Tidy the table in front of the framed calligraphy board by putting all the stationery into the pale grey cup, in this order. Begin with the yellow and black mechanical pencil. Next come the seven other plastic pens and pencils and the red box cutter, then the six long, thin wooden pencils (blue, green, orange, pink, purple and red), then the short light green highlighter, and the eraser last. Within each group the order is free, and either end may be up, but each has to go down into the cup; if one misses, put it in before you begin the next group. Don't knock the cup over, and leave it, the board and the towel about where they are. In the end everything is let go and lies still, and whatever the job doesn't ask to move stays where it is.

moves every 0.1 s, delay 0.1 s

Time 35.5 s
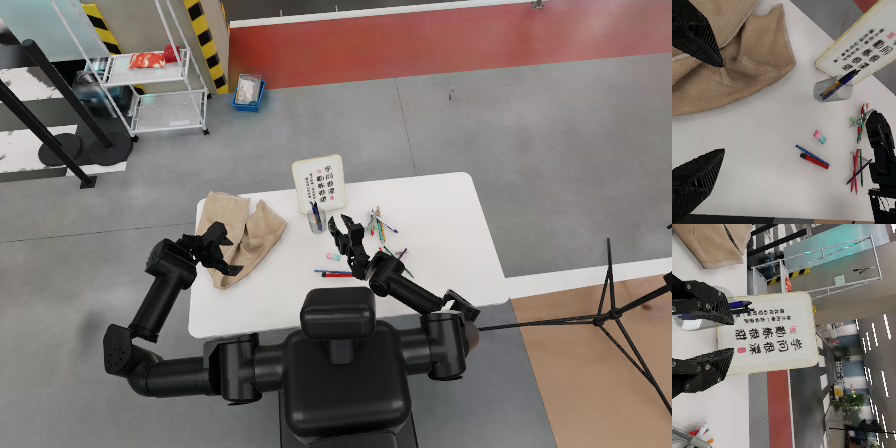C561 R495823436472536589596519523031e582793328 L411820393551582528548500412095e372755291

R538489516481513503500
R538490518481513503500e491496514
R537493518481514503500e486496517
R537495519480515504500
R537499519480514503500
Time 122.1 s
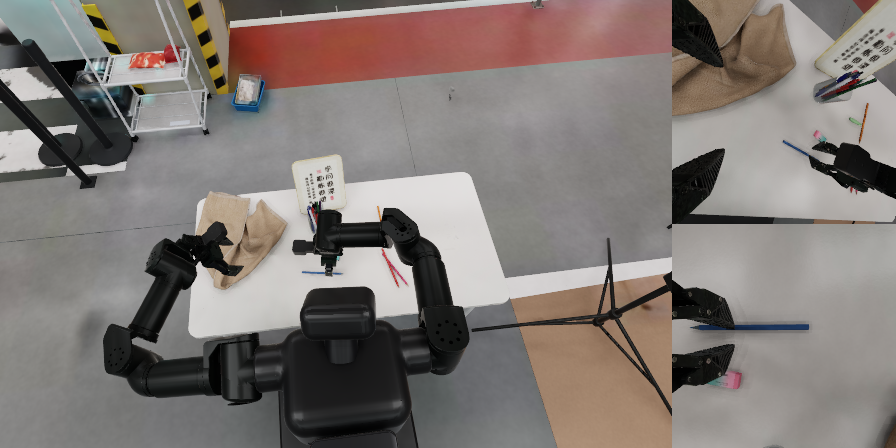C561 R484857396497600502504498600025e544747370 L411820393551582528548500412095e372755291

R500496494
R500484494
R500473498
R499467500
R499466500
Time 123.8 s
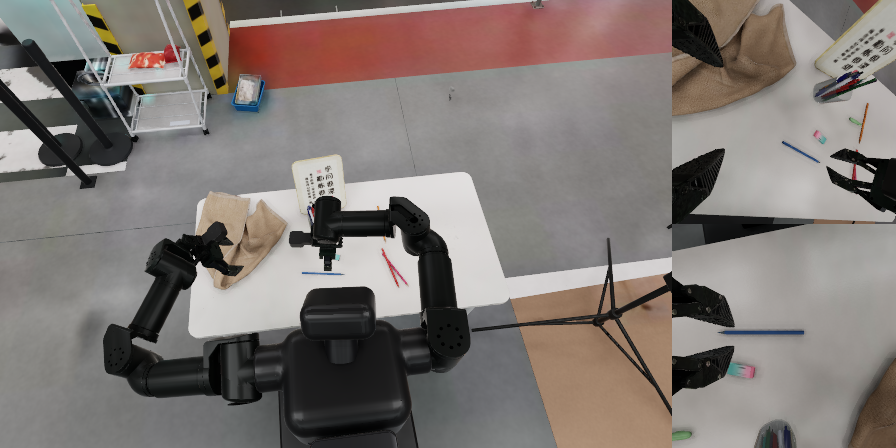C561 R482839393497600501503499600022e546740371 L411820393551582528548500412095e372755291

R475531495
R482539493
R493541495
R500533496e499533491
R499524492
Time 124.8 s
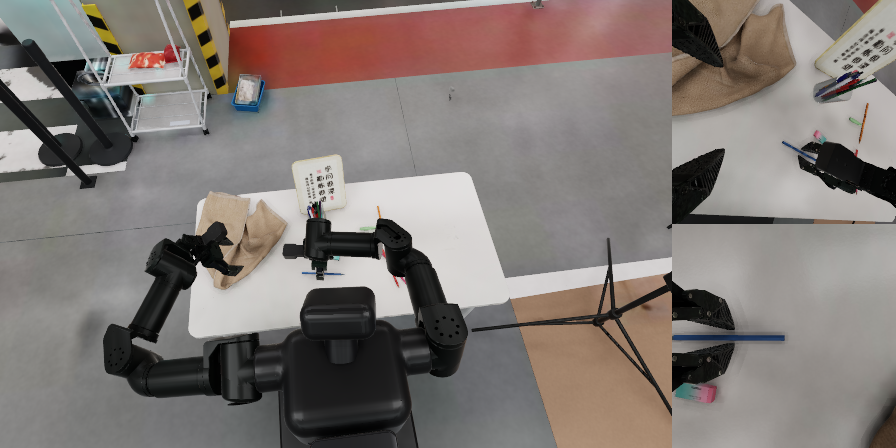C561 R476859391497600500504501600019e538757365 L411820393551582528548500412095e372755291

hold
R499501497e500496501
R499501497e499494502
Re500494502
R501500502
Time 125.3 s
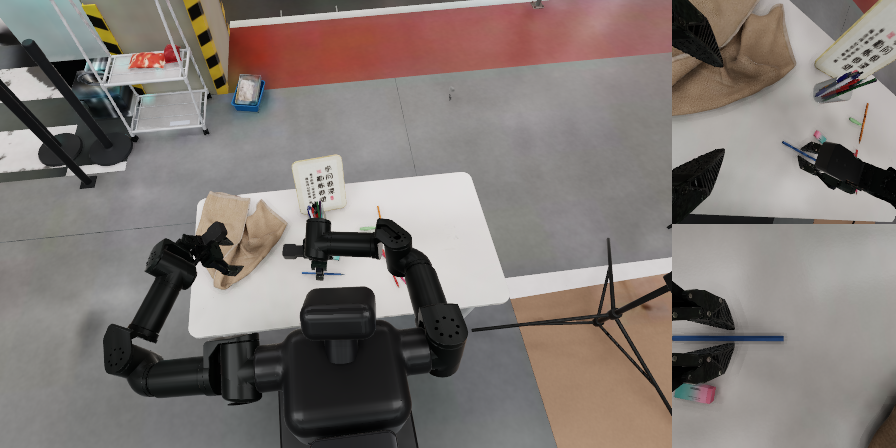C561 R476859391496600500504500600019e538757365 L411820393551582528548500412095e372755291

hold
R499501498
Re500494502
Re500494503
Re500493503
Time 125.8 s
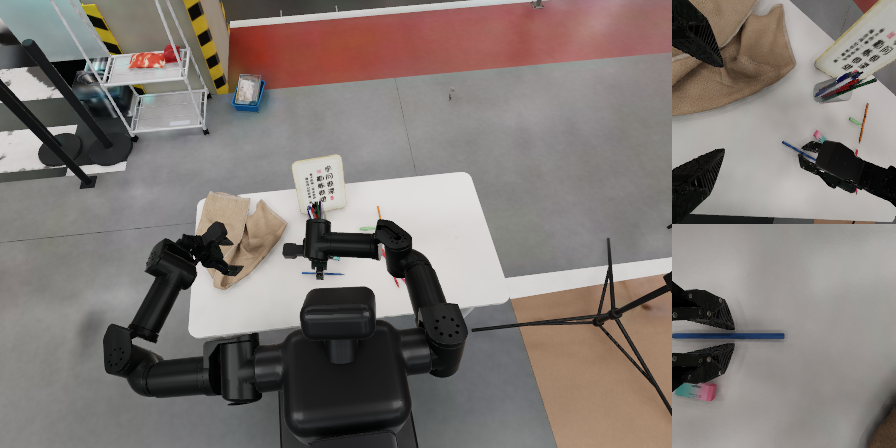C561 R476859392497600500504500600019e538758365 L411820393551582528548500412095e372755291

R500500499500499500481
R500500499500499500481
R500500500500500500487
R501501501500500500495
R501501501500500500495
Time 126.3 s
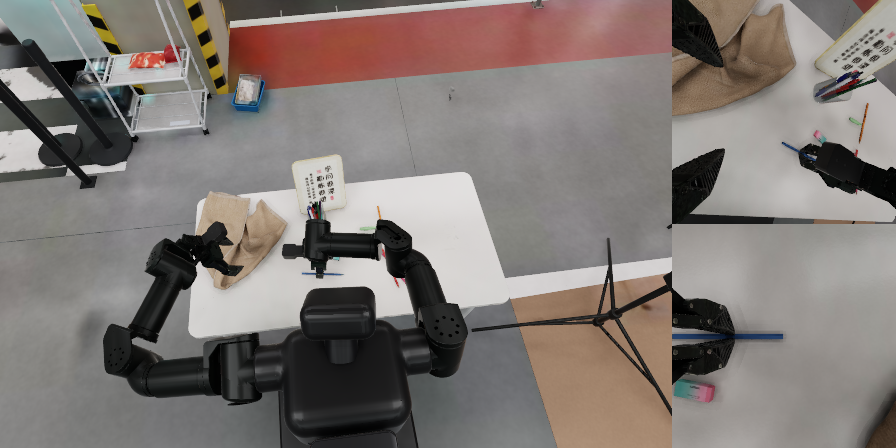C561 R475859391496600500503500600005e539757365 L411820393551582528548500412095e372755291

R501501501500500500495
R501501501
R502501501
R502501501
R501501501
R501501501
R502501501
R502501501
R501501501
R501501501
R502501501
R502495501
R501489501
R500473503502501503495
R499461504503502507495
R499456510505506515495
R499456515508508522495
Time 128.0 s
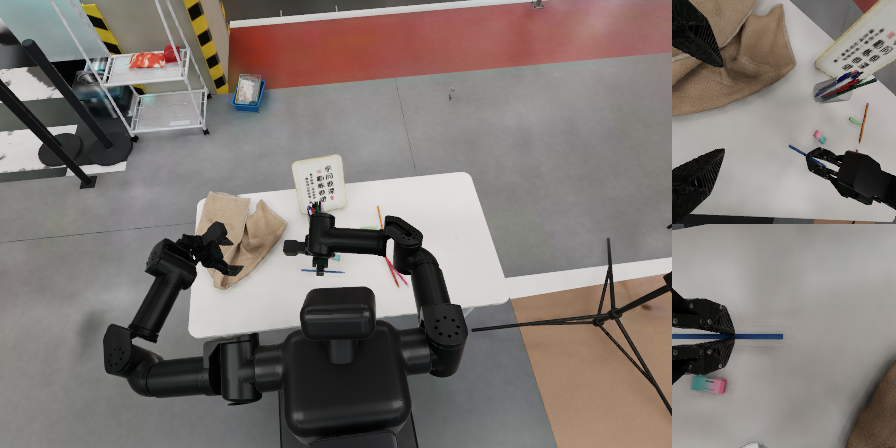C561 R475848391490599503505498600005e547756366 L411820393551582528548500412095e372755291

R504459519508509525495e572508494
R505462521507509525495e570503489
R508463530508510524495
R507465529508509524495
R508468529508509524495
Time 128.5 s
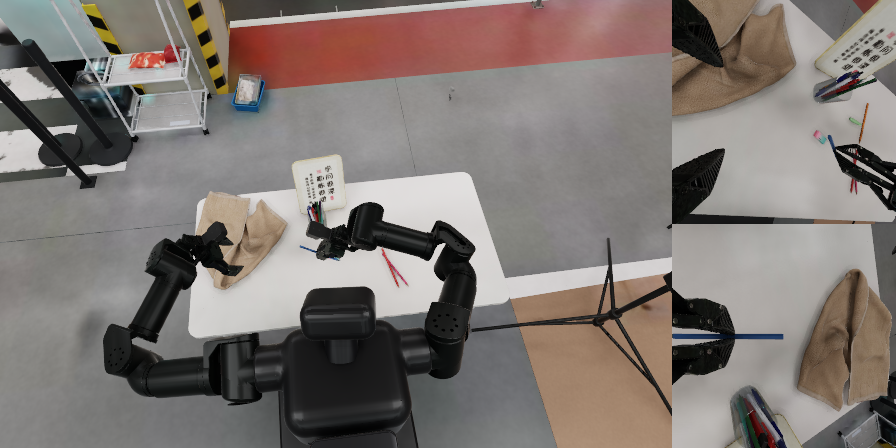C561 R475826403447582522525490596005e580762360 L411820393551582528548500412095e372755291

R509469531509509524495
R509472532508509523495
R508475532507509523495
R506478535507509523495
R506483537507509523495
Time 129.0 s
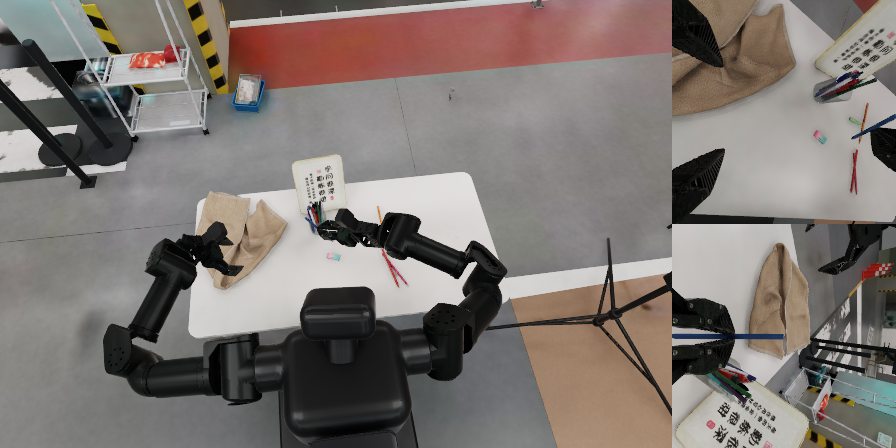C561 R476809420422546542544491590006e595769347 L411820393551582528548500412095e372755291

R502490539507509523495
R499497540507509523495
R495506533506507520495
R493513527505506516495
R494513517503504511495e467525492
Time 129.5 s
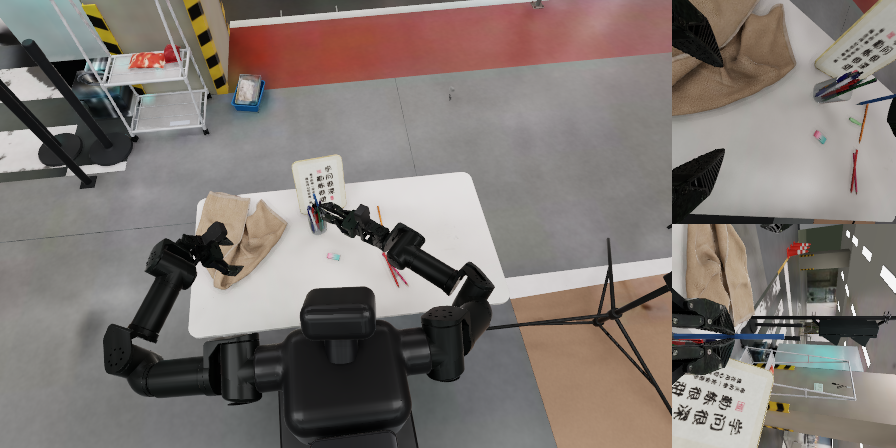C561 R475806438418508557557500582006e589781341 L411820393551582528548500412095e372755291

R495511510501503507495e476518493
R499504506500502503495
R499501502
hold
R500498501
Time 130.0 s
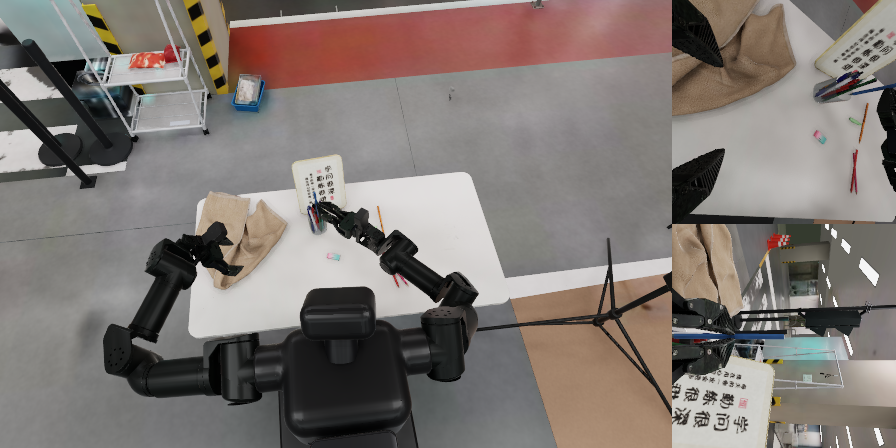C561 R473809440419504559559503581006e581786339 L411820393551582528548500412095e372755291

R500498500
hold
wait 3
R500504500500500500506
R501508500
R502518498
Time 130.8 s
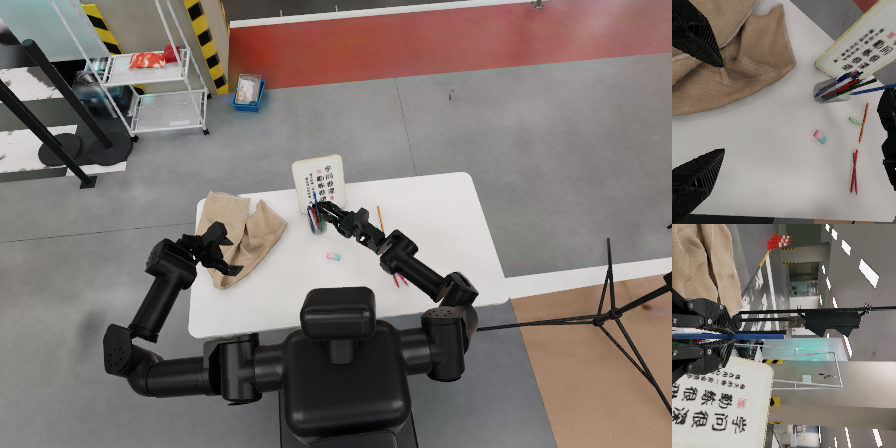C561 R473809440419503559559502581006e580787339 L411820393551582528548500412095e372755291

R502526496499500499500
R502533495
R503532496498500499500
R501534498497500499500
R500532500497500498500
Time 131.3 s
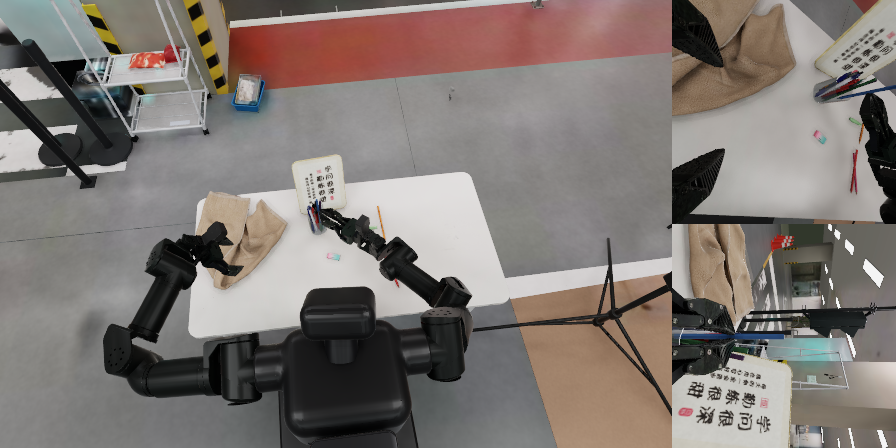C561 R475822439419505559559503581006e577789338 L411820393551582528548500412095e372755291

R497526502494501497500
R496519505492501496500
R496508506494500497500
R496501505496500498500
R498500502
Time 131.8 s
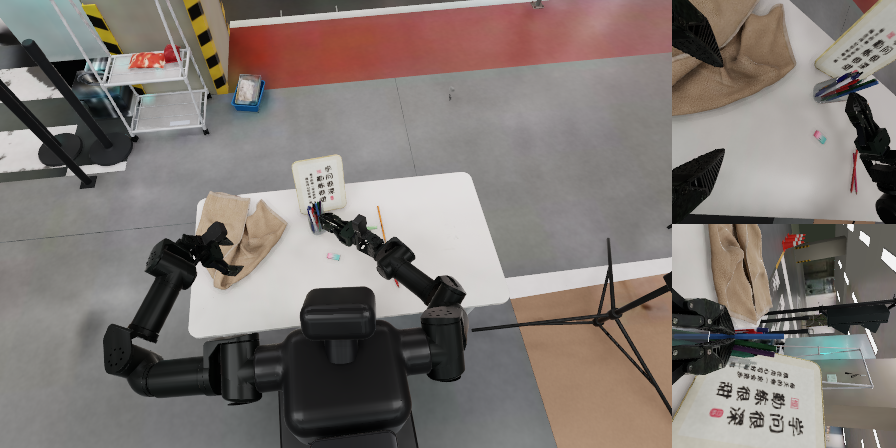C561 R474832441420516558559508580006e573789339 L411820393551582528548500412095e372755291

hold
hold
hold
hold
R500500500500500500527
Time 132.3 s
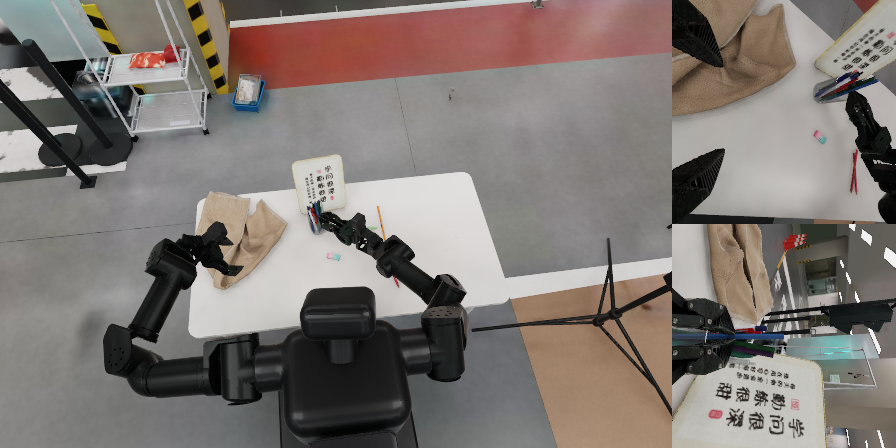C561 R473831441420516558559508580006e573789340 L411820393551582528548500412095e372755291

R500500500500500500527
R504496497500500500521
R508492494500500500508
R518485487499500499500
R525478482
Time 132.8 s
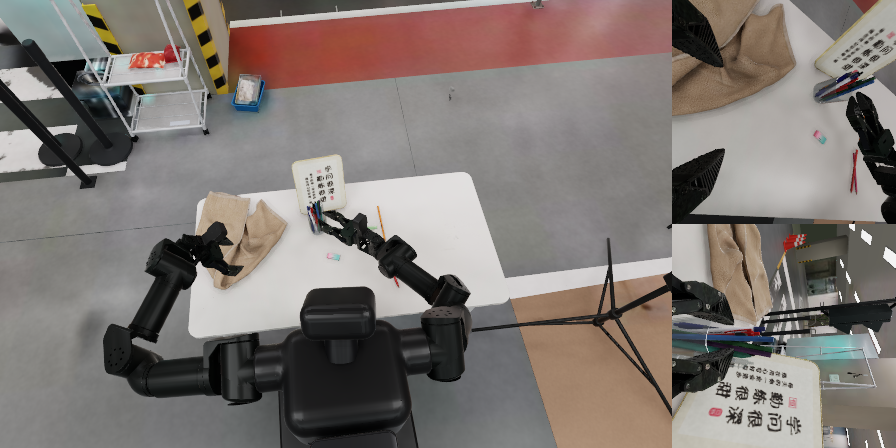C561 R476829439420517558559508580031e578787339 L411820393551582528548500412095e372755291

R533480481492503492500
R537487480484506486500
R537483480483505485500
R537486482483505484500
R538489484483506484500
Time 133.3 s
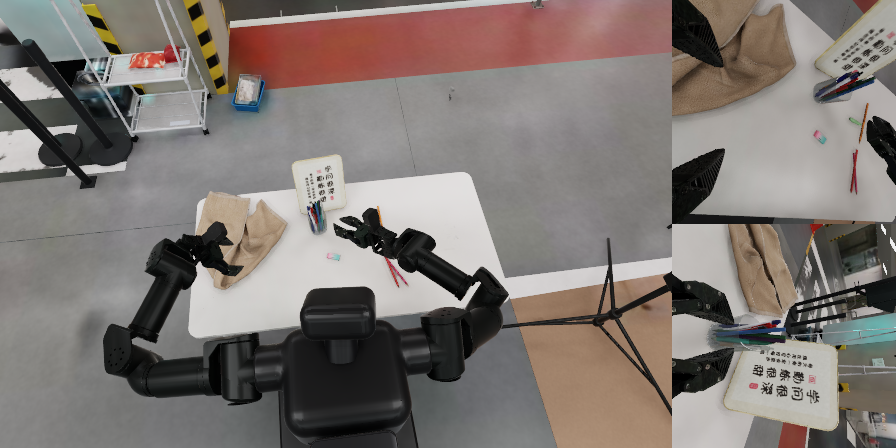C561 R495825428433550555570516570031e599776337 L411820393551582528548500412095e372755291

R538489486484506484500e509481510
R539492487484506484500e501485513
R537492487484507485500
R537495489483507485500
R538498489482507485500
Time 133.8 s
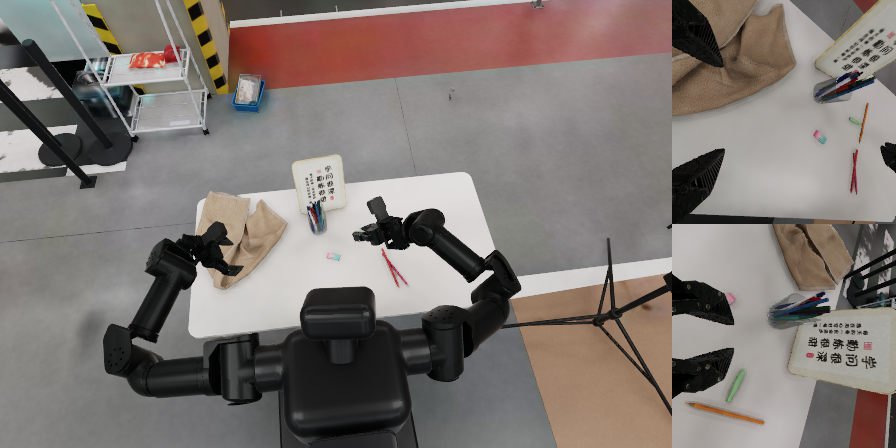C561 R513824419457580541581515557031e602767343 L411820393551582528548500412095e372755291

R538501490482507485500
R538505488482507485500
R537512488482507484500
R536517489482507483500
R526521492484506486500
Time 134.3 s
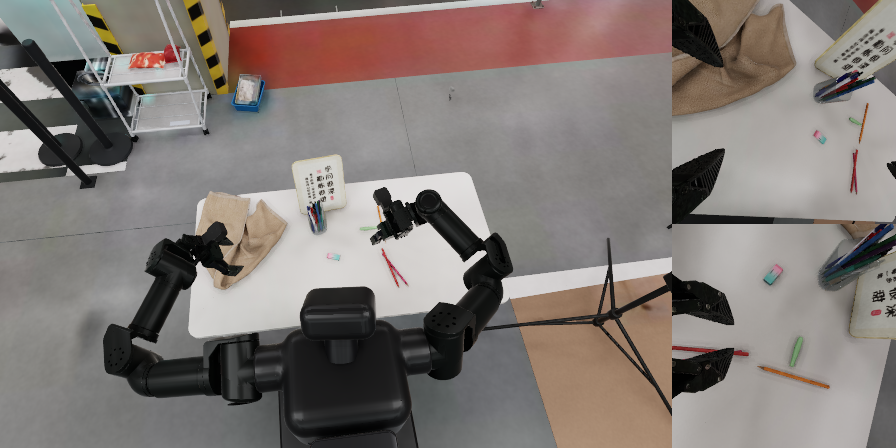C561 R533827411485598514590508542031e595759354 L411820393551582528548500412095e372755291

R518523496487505488500e477483521
R508518498491503492500e481484517
R504511501495502494500
R501505502498502497500
R500502501
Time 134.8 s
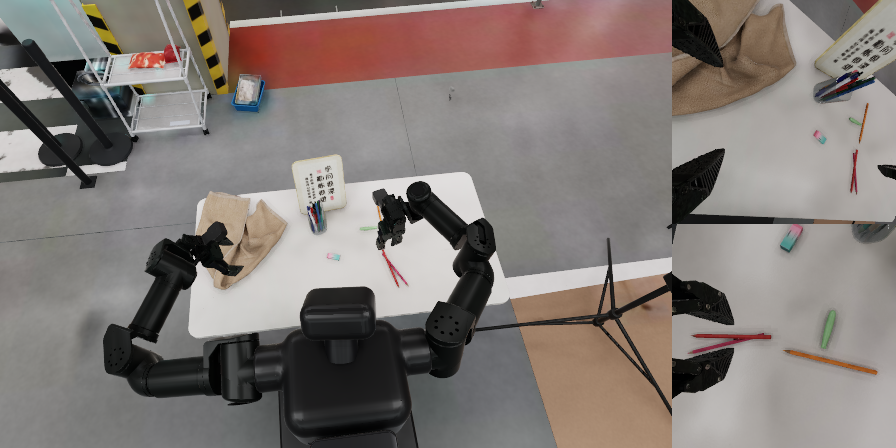C561 R539836408501600496593500535031e587753361 L411820393551582528548500412095e372755291

hold
hold
hold
R499506502500500500482
R499511503499500500482
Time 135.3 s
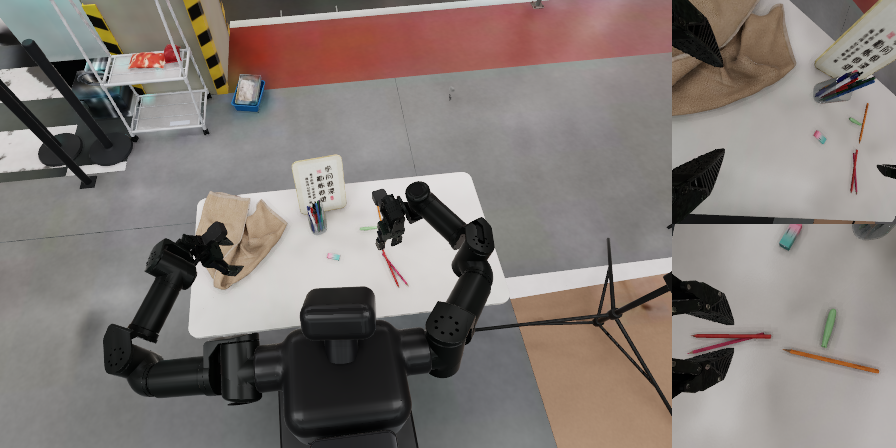C561 R539836409502600496594499535029e586753362 L411820393551582528548500412095e372755291

R497525503499500501485
R497536505499500500494
R497538500e485508503
R495534499e488505502
R500524501
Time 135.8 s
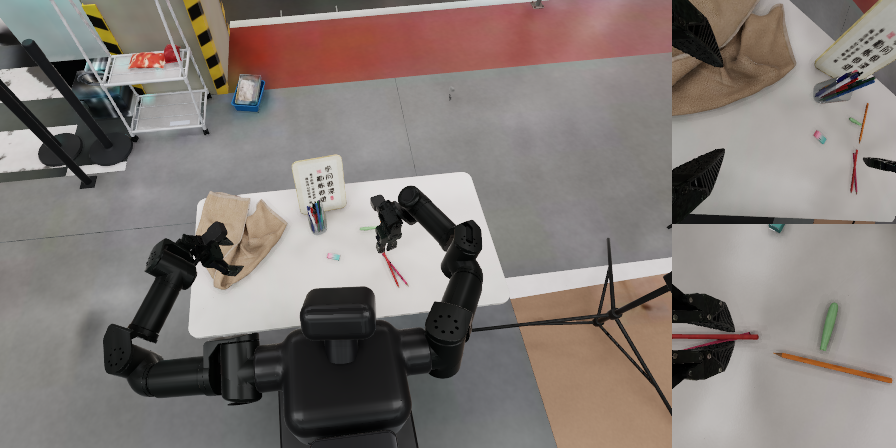C561 R539852411502600495594500535013e579757363 L411820393551582528548500412095e372755291

R499516500
R499510500
R499507499
R499504499
R500502499
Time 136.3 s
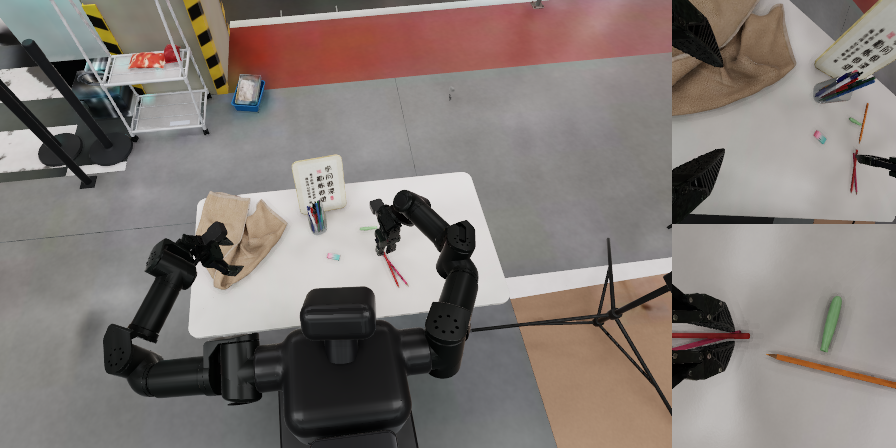C561 R538857411502600495594500535013e576758364 L411820393551582528548500412095e372755291

hold
hold
R500501500500500500487
R500502500500500500487
R500502499500500501492
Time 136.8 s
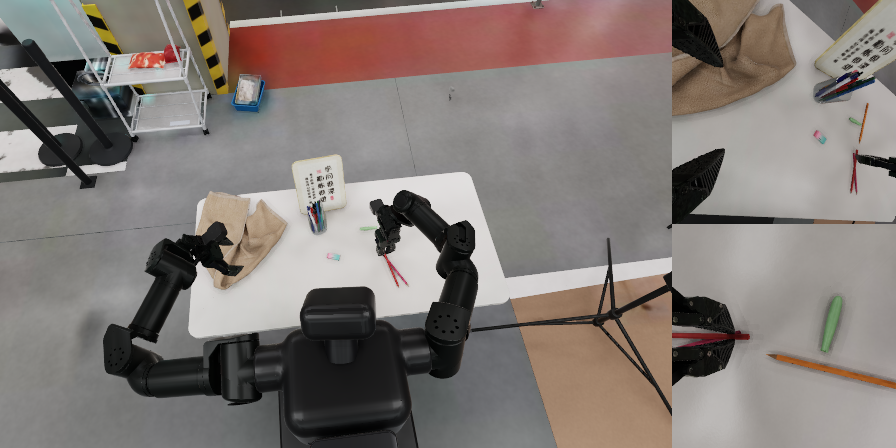C561 R538857411502600495594500535008e576758364 L411820393551582528548500412095e372755291

R500501500500500500494
R501501500500500500494
R501501499500500500494
hold
hold
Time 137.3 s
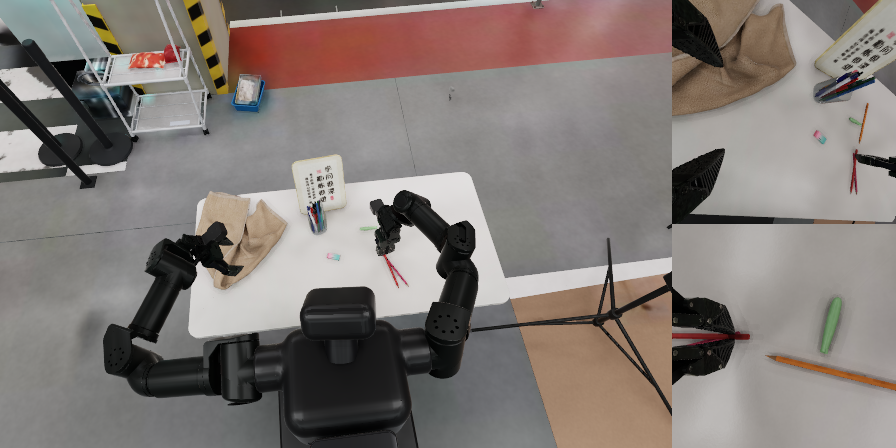C561 R538857411501600495594501535007e576758363 L411820393551582528548500412095e372755291

hold
hold
hold
R501495499
R501488499
R498471501503500502494
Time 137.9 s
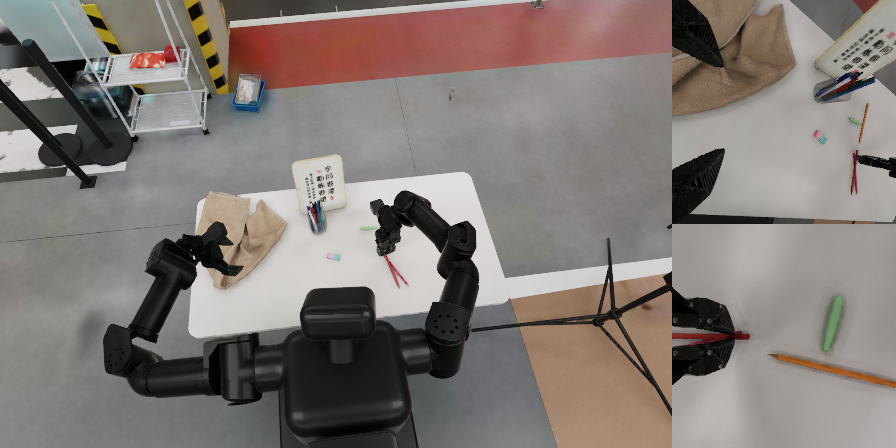C561 R539856410502600495594500535007e578758363 L411820393551582528548500412095e372755291

R495457504507499503494
R486450508514498507494
R476448510520498510494
R468450509522497511494
R465453510522496511494
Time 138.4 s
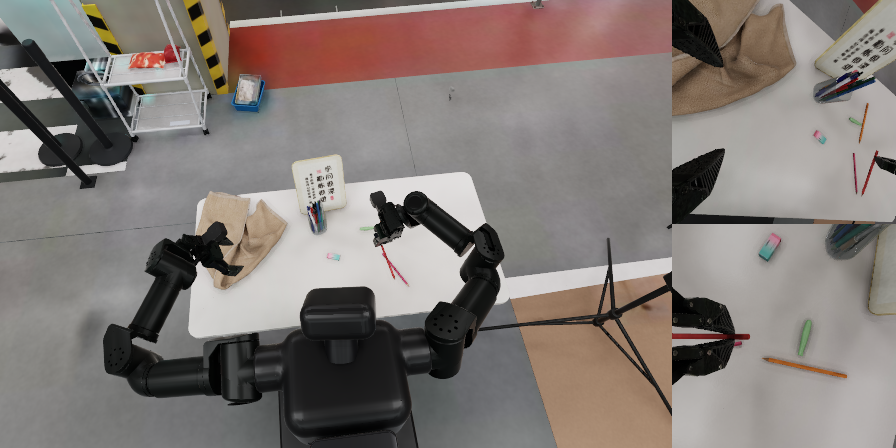C561 R531833415491597521593501537007e594756356 L411820393551582528548500412095e372755291

R460455510522496511494
R458456511522497511494
R455459511522497511494
R455461511522496511494
R453463511521496512494
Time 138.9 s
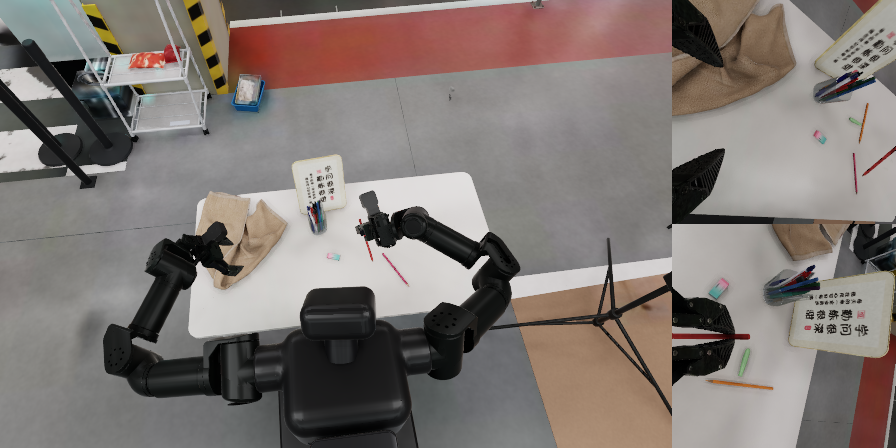C561 R510812422473578557591501542007e600759350 L411820393551582528548500412095e372755291

R453464512521496511494
R451466513521496511494
R449469513520496511494
R449476516520496511494
R448481519520496511494
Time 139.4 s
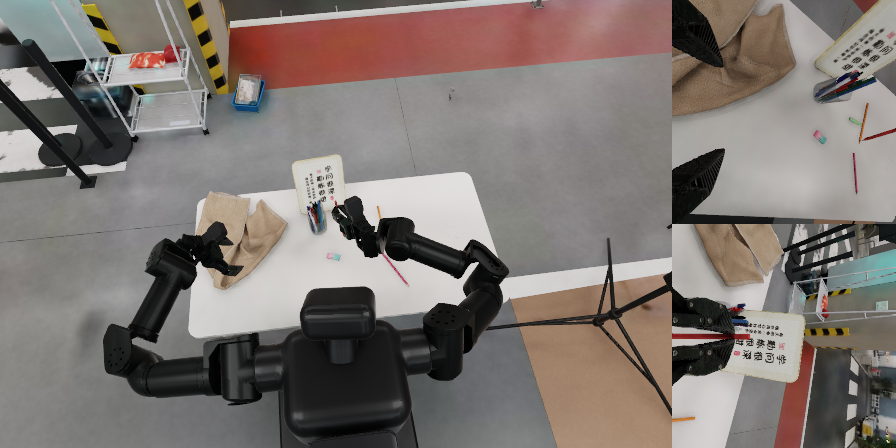C561 R490795431459547578589501546007e595766349 L411820393551582528548500412095e372755291

R458496520516497509494e470528497
R465506520514497507494e470527495
R480511516509499505494
R488512509504499503494
R495505505
